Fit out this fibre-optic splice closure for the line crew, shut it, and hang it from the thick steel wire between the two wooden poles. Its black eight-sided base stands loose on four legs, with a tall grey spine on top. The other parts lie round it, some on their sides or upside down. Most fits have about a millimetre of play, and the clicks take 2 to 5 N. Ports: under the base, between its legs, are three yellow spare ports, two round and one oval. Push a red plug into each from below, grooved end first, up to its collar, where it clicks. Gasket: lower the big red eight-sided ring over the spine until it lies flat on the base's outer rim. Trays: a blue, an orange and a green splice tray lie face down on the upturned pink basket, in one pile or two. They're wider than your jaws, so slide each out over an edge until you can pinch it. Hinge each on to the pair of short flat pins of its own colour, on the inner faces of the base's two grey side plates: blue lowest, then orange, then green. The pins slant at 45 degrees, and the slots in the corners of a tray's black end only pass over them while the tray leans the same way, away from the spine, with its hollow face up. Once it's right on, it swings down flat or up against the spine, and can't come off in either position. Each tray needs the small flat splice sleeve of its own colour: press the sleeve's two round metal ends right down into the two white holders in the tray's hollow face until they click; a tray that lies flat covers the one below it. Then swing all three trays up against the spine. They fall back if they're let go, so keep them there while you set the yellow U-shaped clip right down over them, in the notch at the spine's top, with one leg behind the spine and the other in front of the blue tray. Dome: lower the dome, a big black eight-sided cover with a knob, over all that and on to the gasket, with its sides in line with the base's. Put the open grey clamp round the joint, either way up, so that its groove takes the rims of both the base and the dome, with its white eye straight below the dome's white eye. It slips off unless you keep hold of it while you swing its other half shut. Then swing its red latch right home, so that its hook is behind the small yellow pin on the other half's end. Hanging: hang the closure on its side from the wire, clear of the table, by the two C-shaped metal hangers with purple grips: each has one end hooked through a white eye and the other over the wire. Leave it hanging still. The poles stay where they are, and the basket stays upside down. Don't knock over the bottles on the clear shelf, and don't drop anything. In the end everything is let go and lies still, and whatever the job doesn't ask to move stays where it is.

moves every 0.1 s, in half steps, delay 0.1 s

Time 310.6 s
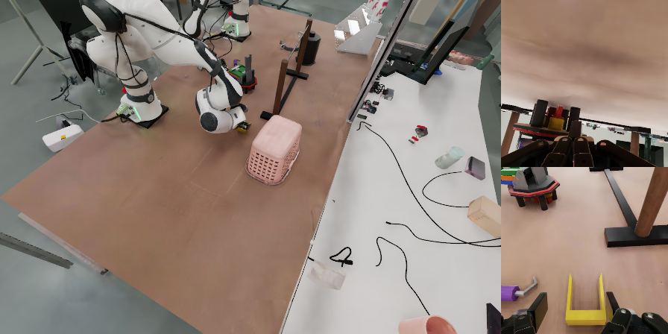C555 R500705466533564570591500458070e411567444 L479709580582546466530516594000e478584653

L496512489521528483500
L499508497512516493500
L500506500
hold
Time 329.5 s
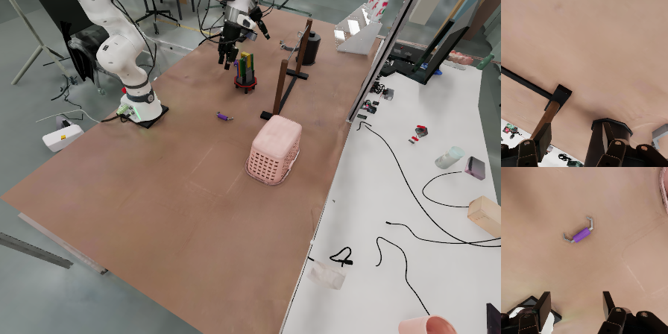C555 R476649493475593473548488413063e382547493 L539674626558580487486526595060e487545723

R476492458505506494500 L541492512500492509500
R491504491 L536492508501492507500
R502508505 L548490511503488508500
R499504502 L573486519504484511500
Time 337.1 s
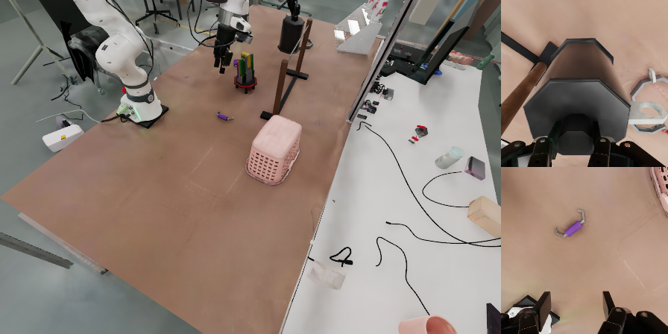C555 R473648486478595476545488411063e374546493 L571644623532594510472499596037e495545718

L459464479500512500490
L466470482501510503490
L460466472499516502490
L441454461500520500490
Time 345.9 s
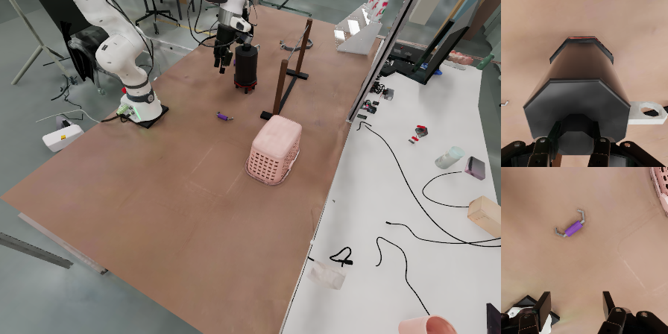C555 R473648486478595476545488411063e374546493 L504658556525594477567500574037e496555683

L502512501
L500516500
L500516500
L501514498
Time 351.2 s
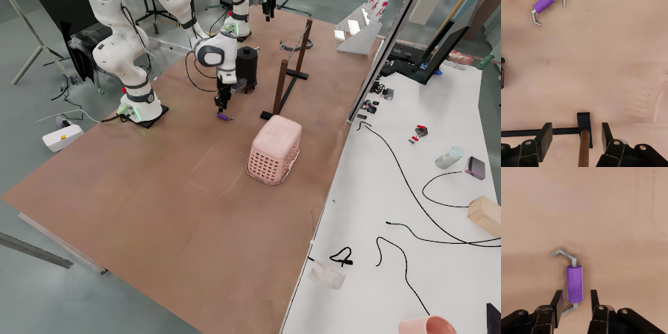C555 R475703485492598484454481413036e403551484 L537648625517598489544502590058e484548740

L508500517
L506500516500498500500
L508500517
L508500517500498500500
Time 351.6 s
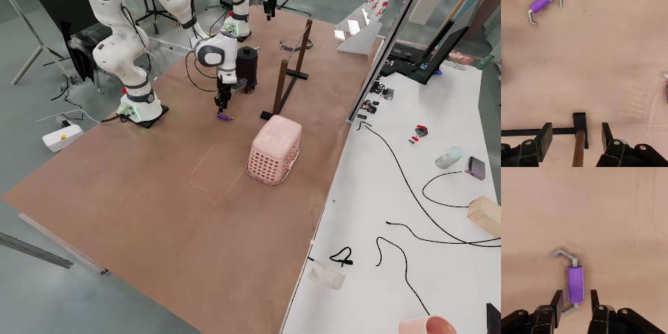C555 R475703485492598484454481413036e403551484 L539648627517598489543503590058e484548742

L505500513
L503500508
hold
hold
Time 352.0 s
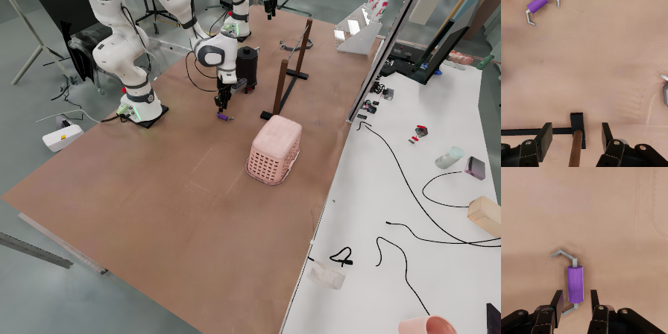C555 R475703485491598484454481413036e403551484 L539647629517598489543503590058e483549743

hold
hold
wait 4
R500524500
R500546500
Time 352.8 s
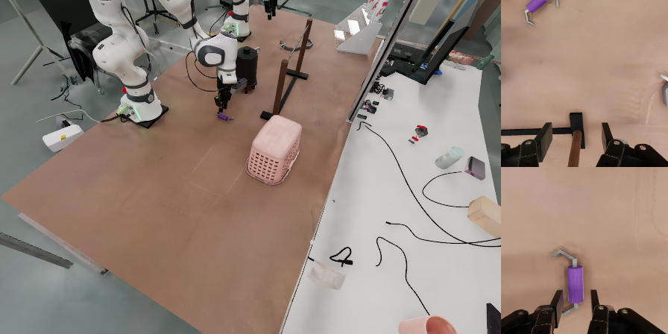C555 R475704485491598483454481413036e404551484 L540647629517598489543503590058e483549743

R500556500
R502542496
R502524496
R501520498
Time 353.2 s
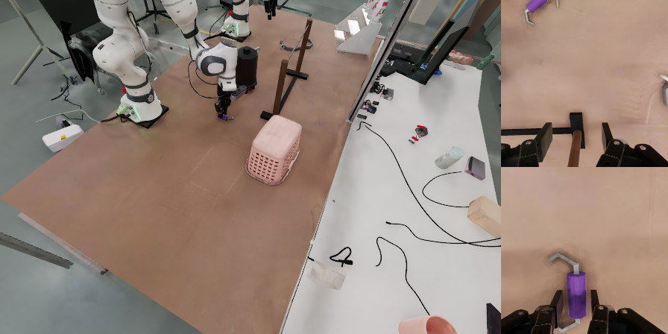C555 R474713485491598484454481413036e412555480 L540647629517598489543503590058e483549743

R501516498
R501512498
R500506500
R500506500
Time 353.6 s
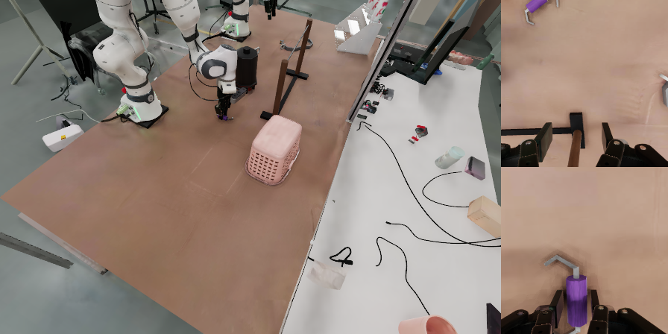C555 R474716485491598484454481413036e415556479 L540647629517598489543503590058e483549743

R500504500501502498464
R501502498501502498464
R500500500500500500467
R499500502500500500477
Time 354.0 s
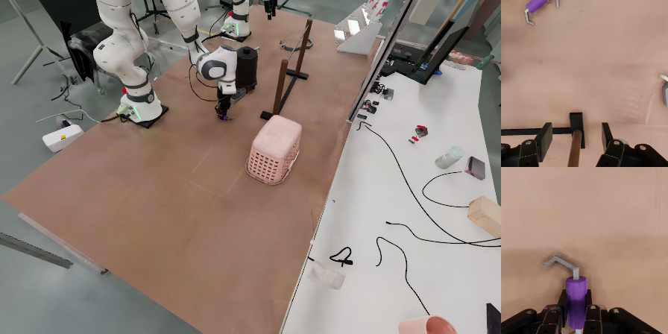C555 R474716484492598484453482413023e415556479 L540647629517598489543503590058e483549743

R499500502500500500478
R500500500500500500478
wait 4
R498474510499496497490
R495448520499494497490
R485452546496488494490
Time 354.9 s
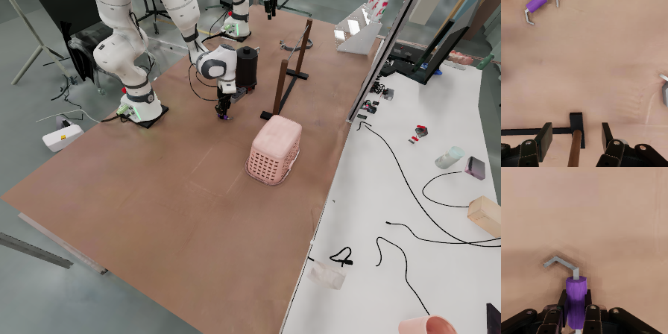C555 R475714486493598484455482413022e413556480 L540647629517598489543503590058e483549743

R478478565496482494490
R478502576497480492490
R489500541498488495490
R491494538496488494490
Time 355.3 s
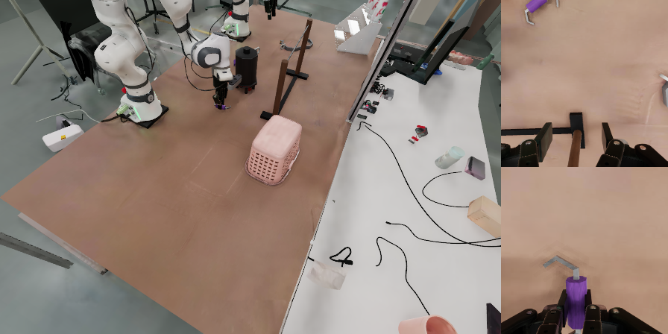C555 R471709498499598481465482408022e406552486 L540647629517598489543503590058e483549743

R487496551497484492490
R481498575496480489490
R487498547497488492490
R492498540497488492490
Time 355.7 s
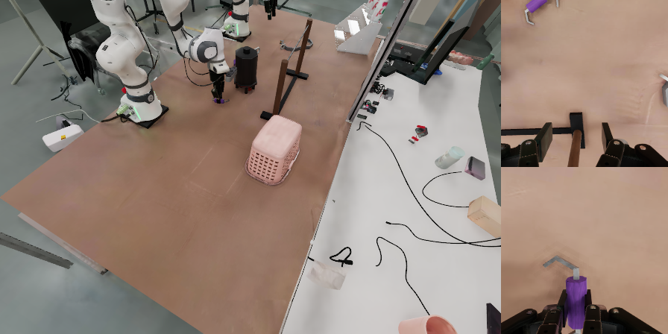C555 R468709509507598479475482405022e404551490 L540647629517598489543503590058e483549743

R489498552497482492490
R481498575495480491490
R486498549496488494490
R495498540496488494490
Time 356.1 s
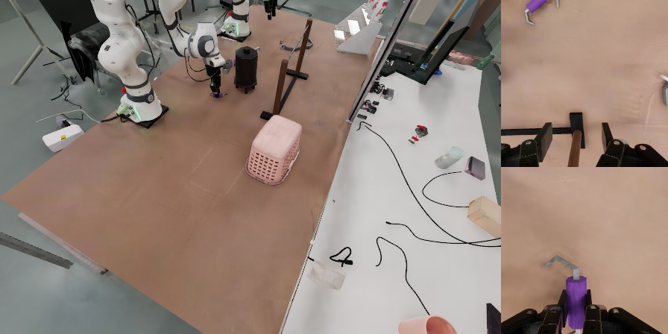C555 R465708521514597479486481403022e403551493 L540647629517598489543503590058e483549743

R493498552497482492490
R484498576497480492490
R491498549496488494490
R498500543497488496490
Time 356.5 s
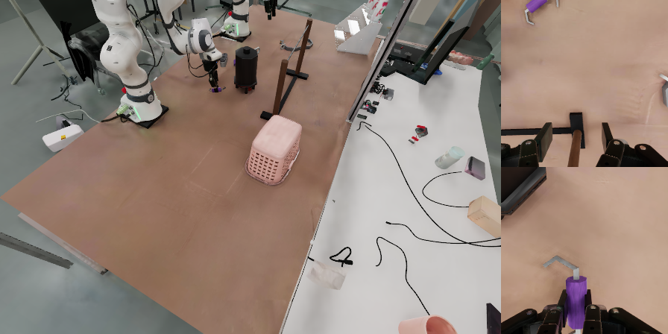C555 R463708532521595479496479402022e403552496 L540647629517598489543503590058e483549743

R496502556498482495490
R488500578496478494490
R492498549495488496490
R499498544498488499490
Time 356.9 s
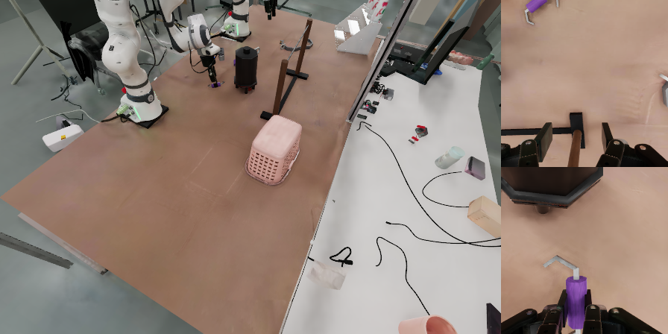C555 R462708543526595480507478403022e405553499 L540647629517598489543503590058e483549743

R501500555499482502490
R497500578498478499490
R498500552496486498490
R505502546496486503490
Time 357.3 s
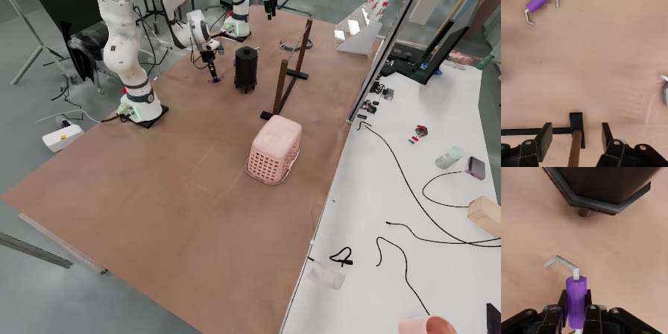C555 R461708556529594482520476405022e409555502 L540647629517598489543503590058e483549743

R510502555498482508490
R510502578498478510490
R507500547497488505490
R509502542498488510490
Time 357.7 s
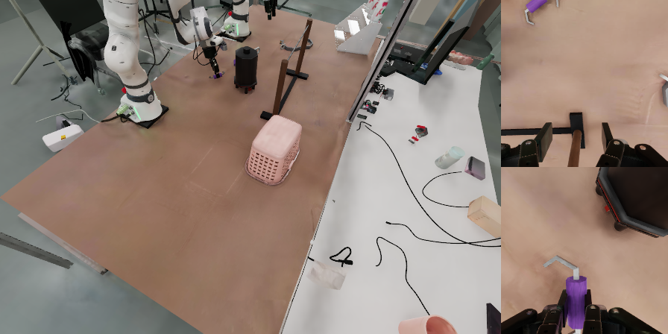C555 R462708567526595485533476409022e415559505 L540647629517598489543503590058e483549743

R513502548498482514490
R519502559497482516490
R513502535496490509490
R506500525498492508490
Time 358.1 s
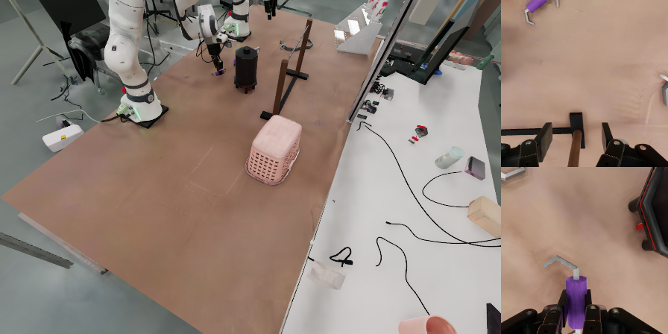C555 R465709576520597485545478414022e422563506 L540647629517598489543503590058e483549743

R505498527498492508490
R508500530498492508490
R509500524497494507490
R504500520499494506490
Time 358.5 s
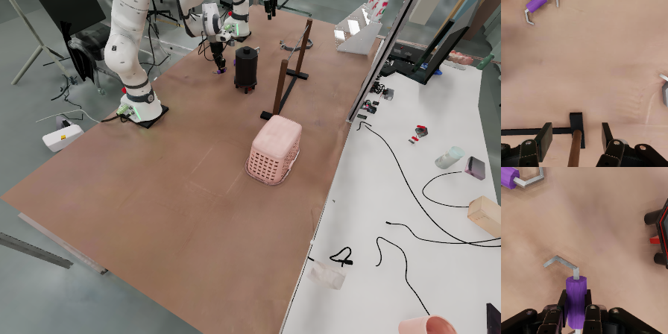C555 R466709581516598485551479416022e425566507 L540647629517598489543503590058e483549743

R505496518500496504490
R504498515500496504490
R502500514498496504490
R505498518498496504490
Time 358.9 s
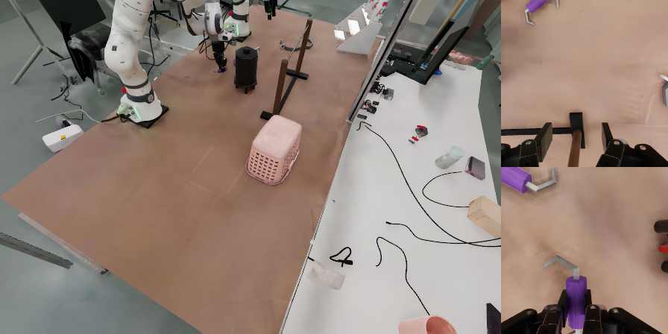C555 R467710584512598485555481419022e427569508 L540647629517598489543503590058e483549743

R503498512
R501498507
hold
hold
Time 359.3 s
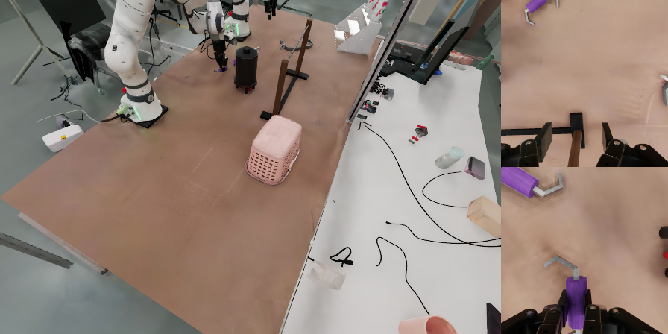C555 R467710586511598485556481420022e429570509 L540647629517598489543503590058e483549743

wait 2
R499506502
R500516500
R500514500
R504514502
R504510502
R502514501
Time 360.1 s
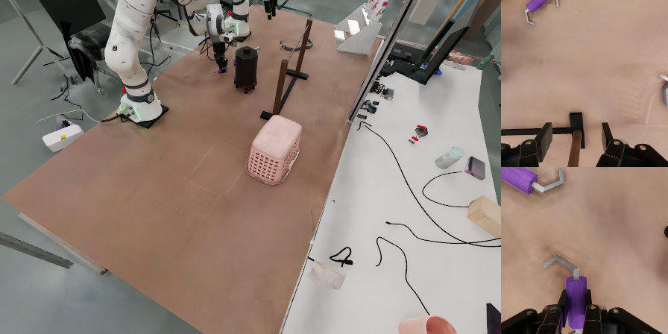C555 R467712586511598485556481420023e430571510 L540647629517598489543503590058e483549743

R501516503
R504514502
R503514504
R504510502500500500514
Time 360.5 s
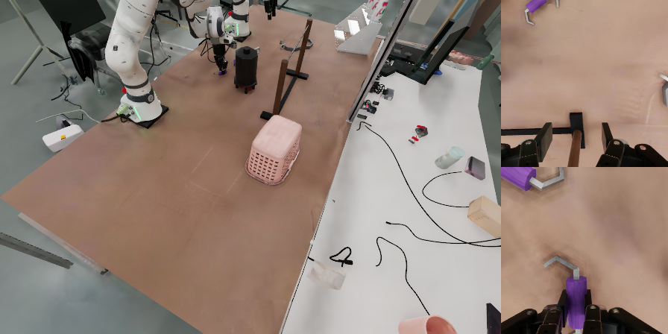C555 R467715586511598485556481420023e431573511 L540647629517598489543503590058e483549743

R502504501500500500514
R502500501500500500514
R502498501500500500507
hold
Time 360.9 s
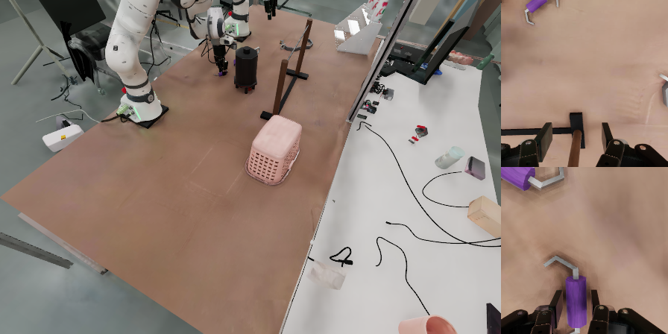C555 R467716586511598485556481420037e432574511 L540647629517598489543503590058e483549743

hold
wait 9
R499480502 L511522518502488496472
R496458503 L522542537502476492472
R497450501 L525548540502478492476
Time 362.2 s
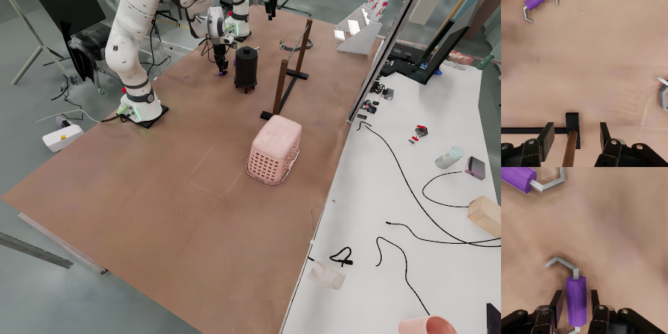C555 R467714587511598485556482420037e431573510 L541650632519598491537501593049e482549743

R493454492501506498500 L522544537500478491486
R492460485503512499500 L528542540501476489500
R492460485502512501500 L524542538501478489500
R490472480504518502463 L522544537502478492500
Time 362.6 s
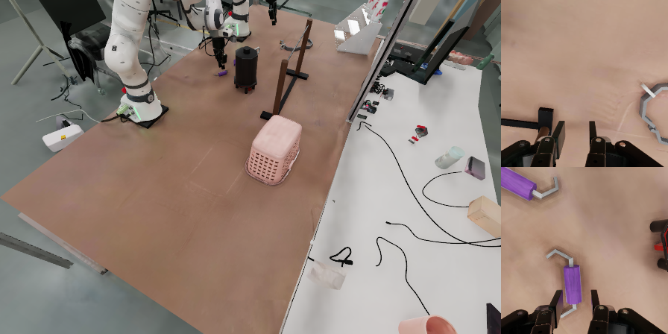C555 R466704585511598485552481417037e425566508 L546660640527596496520499598030e479549741

R489486473504524500463 L526544539502476490500
R490492469504524500467 L526544534502478490500
R489488473505524498477 L524546533500478491500
R488488474503526499487 L526546539502476492500
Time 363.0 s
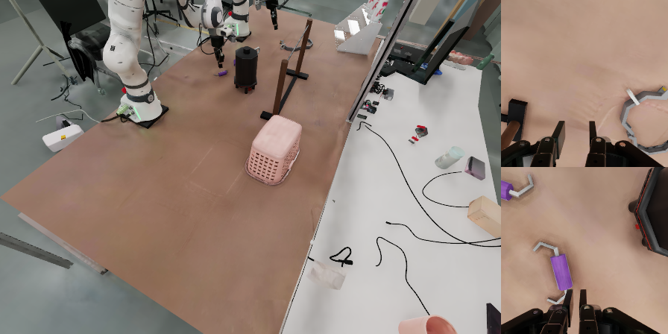C555 R465700580508599486537484409008e420562504 L551669649533595502503497600030e477548737

R490492473503522499500 L525544536502478492500
R490492473504522500500 L526546534502478492500
R490490473505526498500 L529544538501476489500
R489490473503524499500 L525544536502478490500
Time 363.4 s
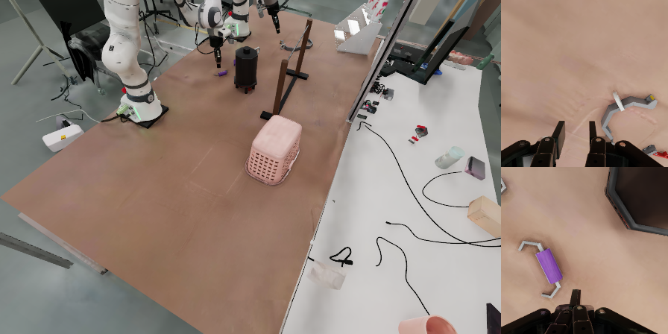C555 R463699575506599486523485404000e415558503 L555677656536593508488496599030e477547731

R488488474503524499500 L523546535502478492500
R490488473504526500500 L527546537502476490500
R493490472505522498500 L526544534500478491500
R490492473505522498500 L525544532500478491500
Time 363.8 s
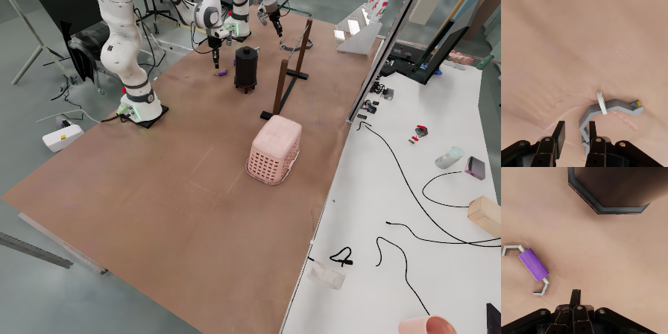C555 R461696569504599487502487401000e408554501 L561687666541590517468496595030e483546720

R488490474504526500500 L527544537502476490500
R490490473503524499500 L528544535502478490500
R490488473504524497500 L527546532502478492500
R489490473505526498500 L530544536502476490500
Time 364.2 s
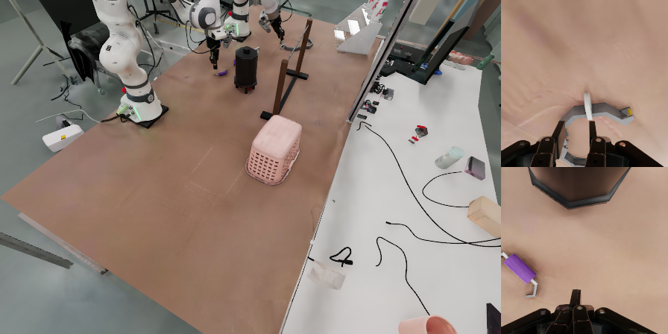C555 R459694563502599489484490402000e400551500 L565696674542587525452498588030e495546712

R491490472504522500500 L526544534502478492500
R490488469504526500500 L516526514500490496500
R487488467505534498500 L508504502
R487484457505536498500 L503494499
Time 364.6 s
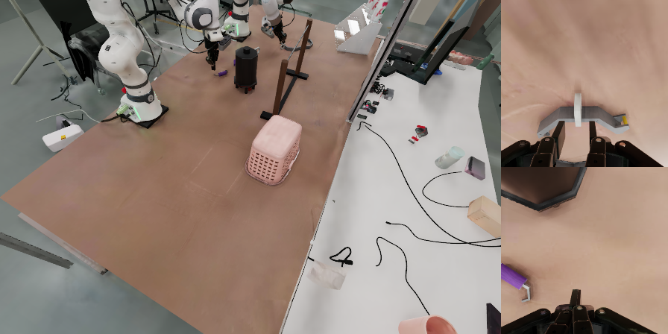C555 R457691557500600492465493407000e391549500 L569703679543585531442499581030e507548708

R484484459505534498500
R487484461505534498500
R486484458505536498500
R489492475503520499500
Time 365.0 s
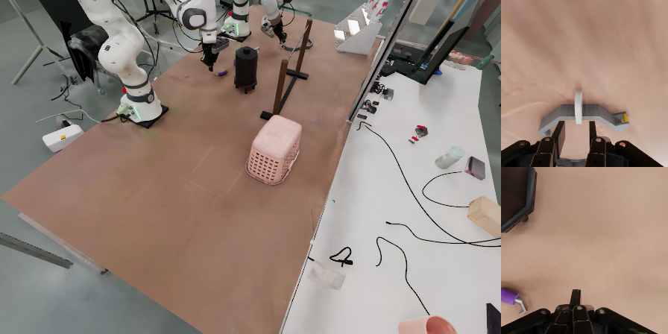C555 R454688548500600495441496419000e378548501 L569703679543585531442500582030e506548709

R491492481503516499500
R493492481502522501500
R494490471503522499500
R494494484501512498500
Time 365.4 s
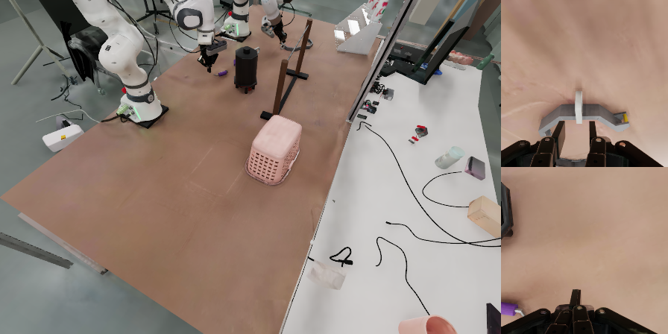C555 R452686544499600497429498429000e370548501 L569703679543585531442500582030e507548709

R493496490503510499500
R496496489502512501500
R497494483503512499500
R495494487501512498500
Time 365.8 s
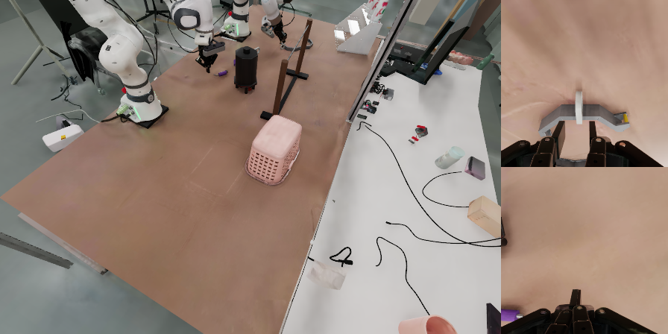C555 R451685541499600499424499435000e366548501 L569703679543585531442500582030e507548709

R495496487501512498500
R495496487500512500500
R498496490500508500500
R500498496
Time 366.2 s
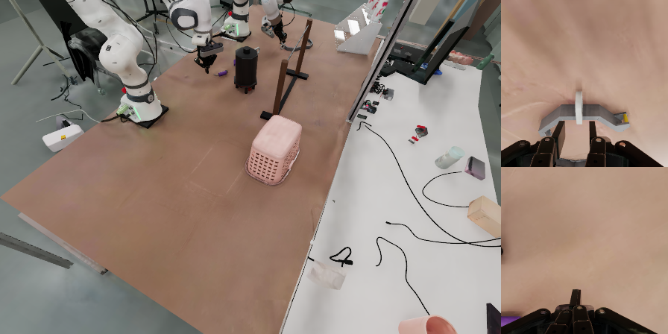C555 R450684538500600499419499442000e362549500 L569703679543585531442500582030e507548709

hold
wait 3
L500522500
L502546501
L505554503497498501500
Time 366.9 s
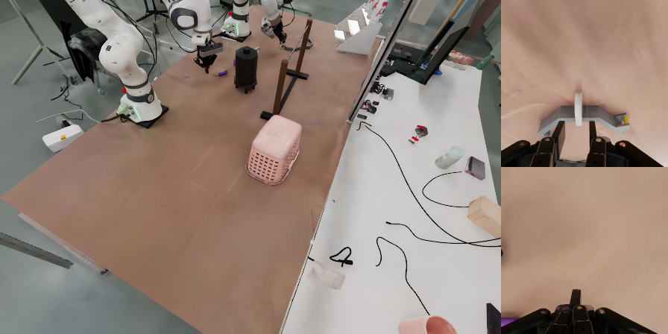C555 R450684538500600499418499443000e362549500 L569705679543585531442499582030e509548708

L512542503
L514520507
L510518507
L507514503
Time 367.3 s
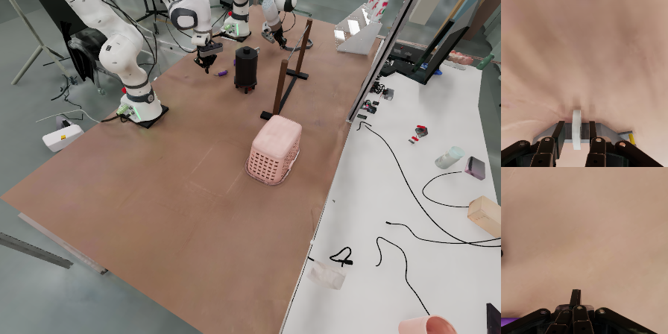C555 R450684538500600499418499443000e362549500 L571713681542585531441500581030e520552705

L508510502
L504506500
L502504501
L502504501500500500470
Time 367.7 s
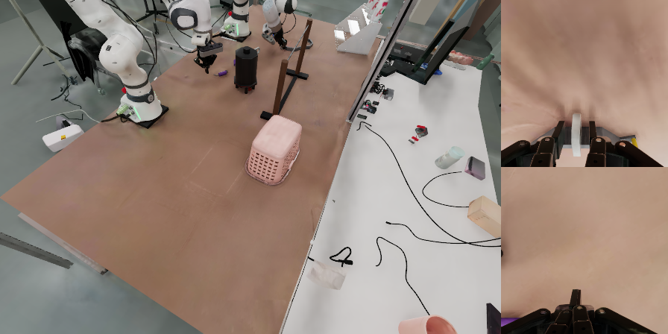C555 R450684538500600499418499443000e362549500 L572715681542585531441500581030e523553705

L502500501500500500470
L500500500500500500474
L500500500500500500485
L500500500500500500492
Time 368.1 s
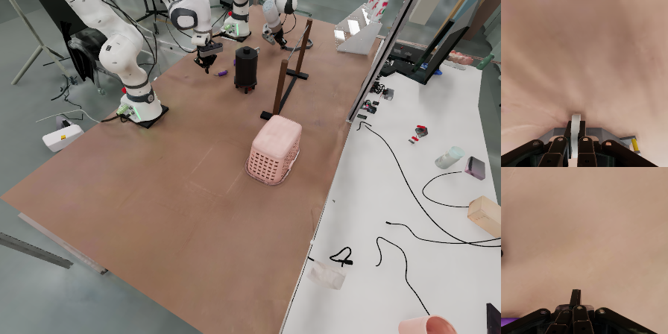C555 R450684538500600499418499443000e362549500 L572715681542585531441500581008e523553705

L500500500500500500492
L500500500500500500492
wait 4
L500472500
L500444500
L505428494501486498492
L505438489501472498492
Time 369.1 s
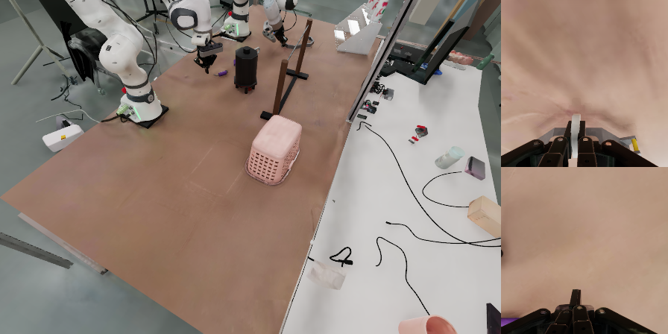C555 R450684538500600499418499443000e362549500 L573708681542585532440500580008e518551706

L507466479502464501492
L513476477502462501492
L514482480502462501492
L512484479502462501492
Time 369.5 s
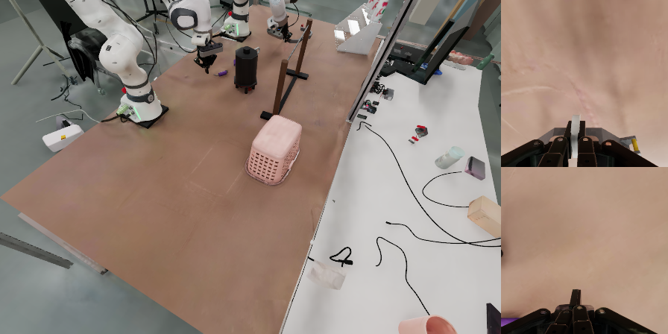C555 R450684538500600499418499443000e362549500 L575701678533585542421500561008e512549706

L512484479500462500492
L512484479500462500492
L513484477500462500492
L513484477502462501492
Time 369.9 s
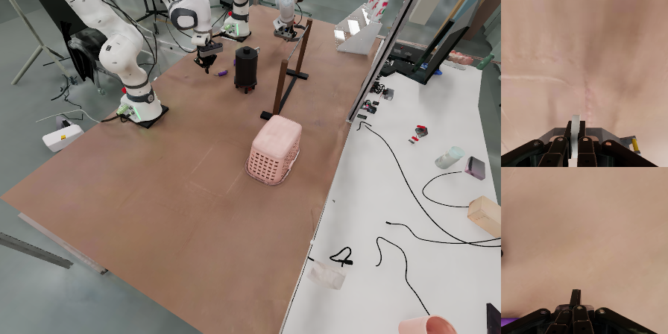C555 R450684538500600499418499443000e362549500 L577698674520585549407500537008e517551704

L511484476502462501492
L510484478502462501492
L508484477500462500492
L505484476500462500492
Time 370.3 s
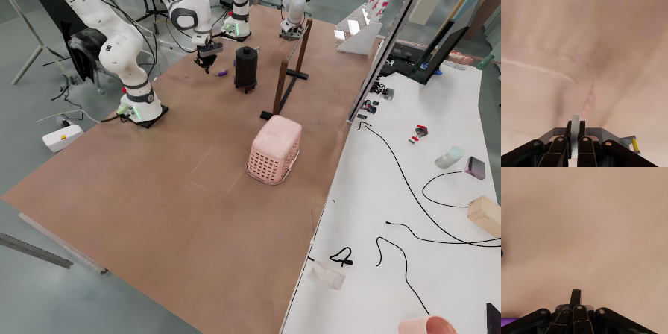C555 R450684538500600499418499443000e362549500 L579695669505585553400500509008e523554701

L503484475500462500492
L498484475502462501492
L495486473502462501492
L491486472500462500492
